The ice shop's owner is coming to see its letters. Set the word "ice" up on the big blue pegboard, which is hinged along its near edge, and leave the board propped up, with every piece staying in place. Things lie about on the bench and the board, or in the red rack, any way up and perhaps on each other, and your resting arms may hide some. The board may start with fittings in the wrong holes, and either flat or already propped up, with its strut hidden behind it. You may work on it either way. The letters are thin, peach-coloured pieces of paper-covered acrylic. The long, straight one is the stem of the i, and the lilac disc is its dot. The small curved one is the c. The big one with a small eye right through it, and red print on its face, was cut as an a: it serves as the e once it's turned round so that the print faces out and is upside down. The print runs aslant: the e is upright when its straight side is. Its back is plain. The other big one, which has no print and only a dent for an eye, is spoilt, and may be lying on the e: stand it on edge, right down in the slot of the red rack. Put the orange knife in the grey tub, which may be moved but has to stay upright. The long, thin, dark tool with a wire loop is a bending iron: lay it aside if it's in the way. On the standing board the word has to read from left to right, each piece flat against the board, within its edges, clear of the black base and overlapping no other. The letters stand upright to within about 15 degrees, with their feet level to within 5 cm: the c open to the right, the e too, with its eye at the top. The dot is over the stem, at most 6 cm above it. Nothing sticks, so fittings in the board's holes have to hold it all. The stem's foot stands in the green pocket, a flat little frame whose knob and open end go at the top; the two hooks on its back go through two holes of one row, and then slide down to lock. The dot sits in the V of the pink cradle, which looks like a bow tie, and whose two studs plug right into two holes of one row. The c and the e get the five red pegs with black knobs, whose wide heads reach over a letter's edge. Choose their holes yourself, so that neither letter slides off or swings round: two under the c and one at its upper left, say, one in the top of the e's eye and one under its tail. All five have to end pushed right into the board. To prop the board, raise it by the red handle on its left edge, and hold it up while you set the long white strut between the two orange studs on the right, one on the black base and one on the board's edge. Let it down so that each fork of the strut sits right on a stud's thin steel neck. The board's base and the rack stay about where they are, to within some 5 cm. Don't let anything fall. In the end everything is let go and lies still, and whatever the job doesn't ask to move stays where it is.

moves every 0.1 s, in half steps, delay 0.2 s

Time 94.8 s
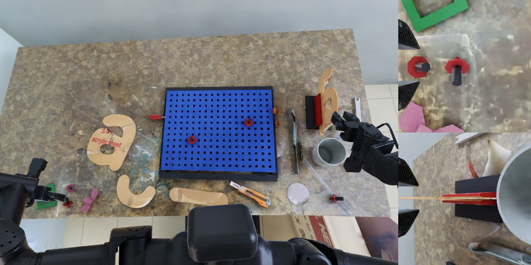C572 R614727339504570571400500506030e629671217 L317761255499599487600500495041e368650219

L504552492
L502544494
L502530498
L502522498
L500512498500500500460
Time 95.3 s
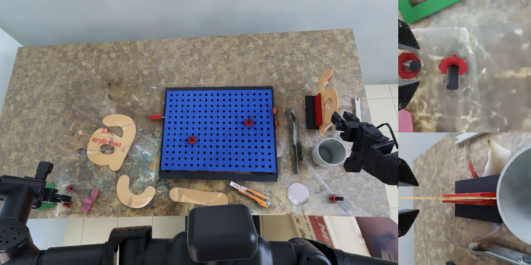C572 R614727339504570571400500506030e629671217 L317772253500599487600500496041e366656219

L500506498500500500460
L498502498500500500468
L500500500500500500487
L500500498500500500487
L500500500500500500487
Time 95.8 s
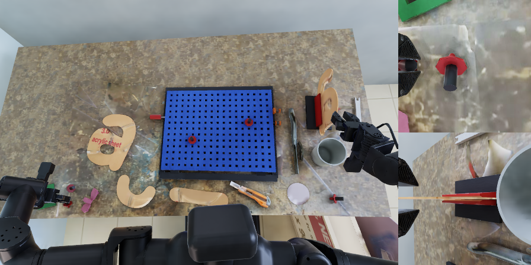C572 R614727339504570571400500506030e629671217 L317773253500599487600500497014e366656219

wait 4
L502472500
L502444500
L523432511502506496490
L545440524504512490490
L568456533503516484490
L574464537505518482490
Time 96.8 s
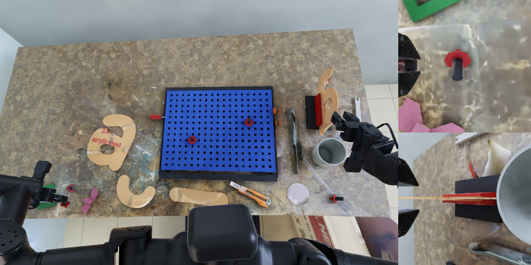C572 R614727339504570571400500506030e629671217 L323763254504599487600495493014e368650218

L572474533505516482490
L563478527503514486490
L561480527503516486490
L563482529505516486490
L580482532507520484490
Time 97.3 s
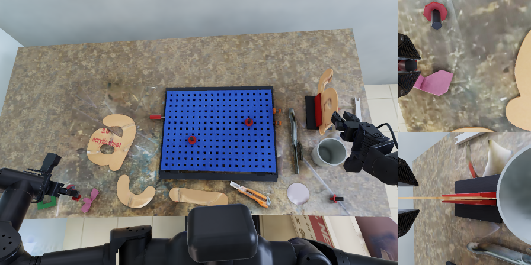C572 R614727339504570571400500506030e629671217 L341757262517598489596480479015e370644217

L602482537509524478490
L618482542511528475490
L624484542511530475490
L630486542513532473490
L630490540513532473490
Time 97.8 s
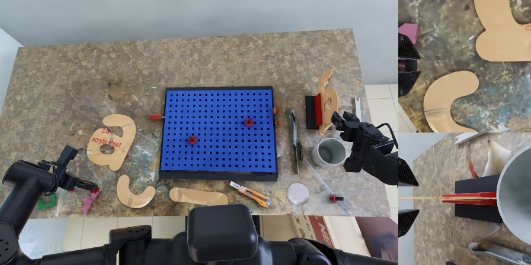C572 R614727339504570571400500506030e629671217 L366753270533594490584466458015e371643216

L632492536513532475490
L634492536515532477490
L634492534517532477490
L634492532519532477490
L634494530519530479490
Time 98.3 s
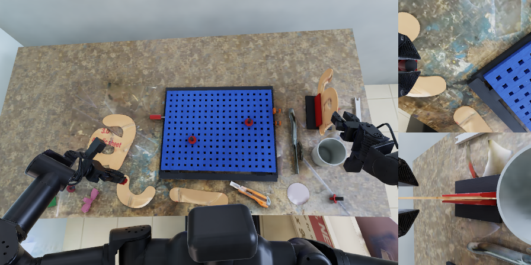C572 R614727339504570571400500506030e629671217 L399751279550586489561457433015e369648218

L636494530519530479490
L635494528521530481490
L637496524521530481490
L639496521521528481490
L641498521523526481490
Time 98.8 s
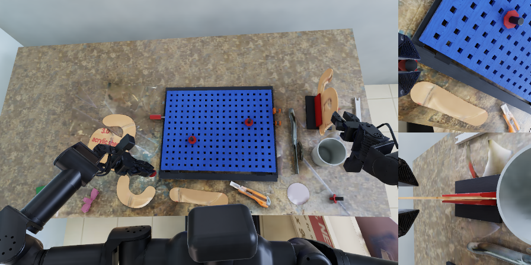C572 R614727339504570571400500506030e629671217 L431750286560579489534463414015e366664223

L643500519525524483490
L643500519525524485490
L645504519525522485490
L645510517525520485490
L633518512524518489490e560608545
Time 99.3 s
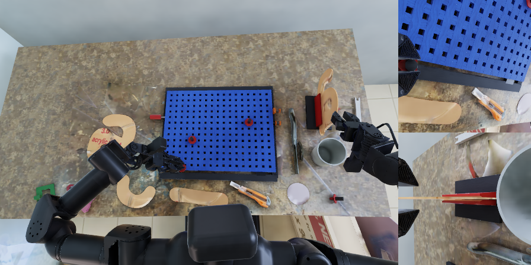C572 R614727339504570571400500506030e629671217 L467753293567574493510482402015e372695233

L620520506522516493490e562594541
L610522501518512493490
L600524501516510493490
L560526499510506496490
L528526499
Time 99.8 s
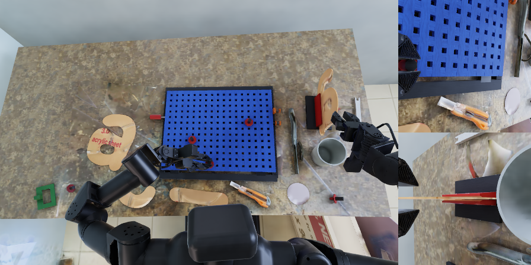C572 R614727339504570571400500506030e629671217 L493759295571571499499499400015e383714241

L506518500
L504508498
hold
hold
hold
